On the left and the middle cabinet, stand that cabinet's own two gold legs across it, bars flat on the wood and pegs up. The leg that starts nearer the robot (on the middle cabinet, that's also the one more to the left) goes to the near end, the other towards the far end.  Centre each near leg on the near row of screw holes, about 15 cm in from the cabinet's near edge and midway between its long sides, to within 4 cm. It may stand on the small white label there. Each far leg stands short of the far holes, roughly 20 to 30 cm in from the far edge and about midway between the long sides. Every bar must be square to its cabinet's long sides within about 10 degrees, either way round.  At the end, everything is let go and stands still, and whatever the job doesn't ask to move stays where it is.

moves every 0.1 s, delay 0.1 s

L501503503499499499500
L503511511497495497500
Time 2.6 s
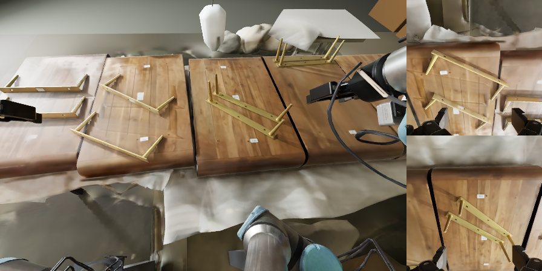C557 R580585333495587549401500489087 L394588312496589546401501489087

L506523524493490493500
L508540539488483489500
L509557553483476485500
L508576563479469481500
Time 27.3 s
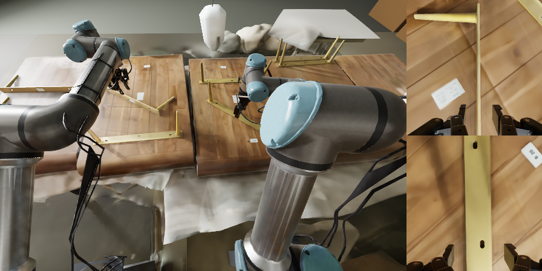C557 R554682403500600500441500419069 L399671426523596487452500412040

R500513499 L499521500509500517500
R500514499 L498523499510500518500
R500512499 L498523499510500518500
R500510499 L499521499508500514500
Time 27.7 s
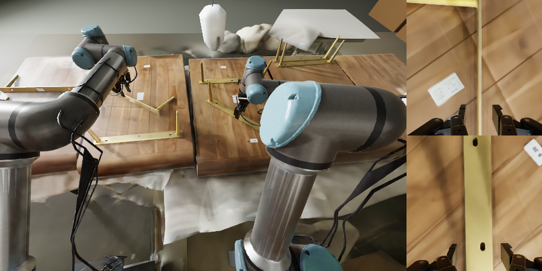C557 R554685403500600501441501419061 L399676426510599494452500412040

R500509499 L499519499505500509500
R500508499 L500515499503500505500
R500507500 L500512499501500503500
R500505500 L500509499
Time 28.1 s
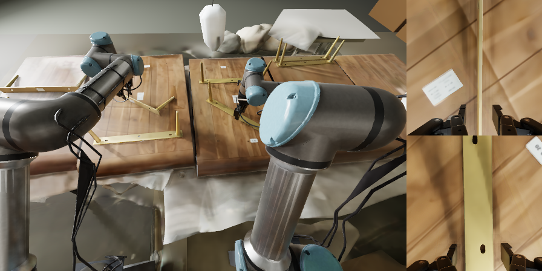C557 R554686403500600501441501419061 L398680426501600499452500412040

R500504500 L500507499
R499503500 L500505499
R499503500 L500504499
R499503500 L500504499
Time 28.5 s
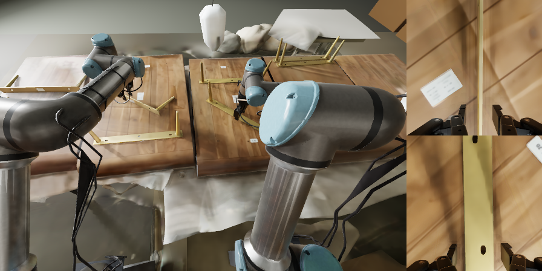C557 R554687403500600501441501419061 L399681426500600500452500412040

R499502500 L500503499
R500501500499500500471 L500503499500500500460
R500500500500500500471 L500503499500500500460
R500499500500500500471 L500502500500500500460
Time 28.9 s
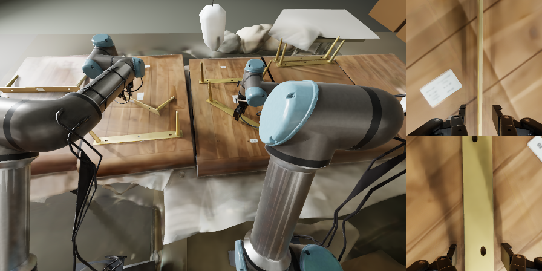C557 R554688403500600500441500419061 L399682426500600500452500412040

hold
R500499500500500500487 L500500500500500500472
R500499500500500500492 L500499500500500500486
R500499500500500500492 L500499500500500500493
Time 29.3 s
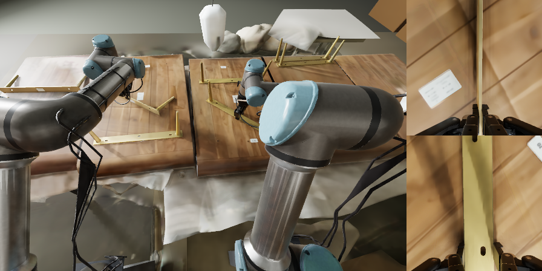C557 R554688403500600500441500419041 L398682426500600500452500412006

R500499500500500500492 L500499500500500500493
L500499500500500500493
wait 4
R500497500 L500497501
R500495500 L500495501
R501489496500498500490 L501488506502499499493
R502483492500496500490 L502482511504497498493
R504473479500488500490 L505471524510493495493
